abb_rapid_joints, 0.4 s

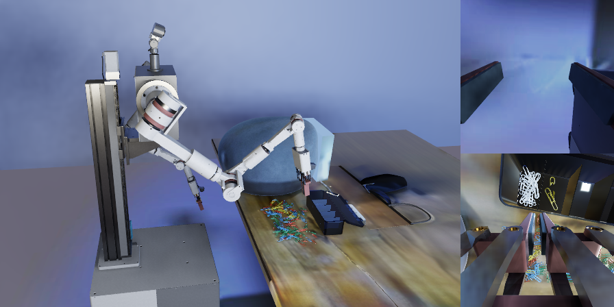R joints 141 -91 -78 -83 -8 122 -19, 632 -347 89, 19 2 -98, 11 -99 0, 6. L joints -51 -81 103 -105 8 48 -20, 284 432 -336, 30 0 -95, 1 -100 0, 78. Torso joints 476. Base. Camera 26 -1959 873, 17 92 -34, 98 -18 0
T_ROB_R: MoveAbsJ [141.2,-90.6,-78.3,-82.9,-7.9,122.3,-19.2], vmax, fine, tool0;
T_ROB_R: g_MoveTo 6.4;
T_ROB_L: MoveAbsJ [-50.8,-80.8,102.5,-104.6,7.7,47.7,-20.0], vmax, fine, tool0;
T_ROB_L: g_MoveTo 78.2;
Set_torso [476.1];
Set_base [0.0,0.0,0.0];

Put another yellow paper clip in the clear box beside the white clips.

T_ROB_R: MoveAbsJ [138.1,-91.3,-78.8,-87.8,-7.5,123.7,-19.1], vmax, fine, tool0;
T_ROB_R: g_MoveTo 5.7;
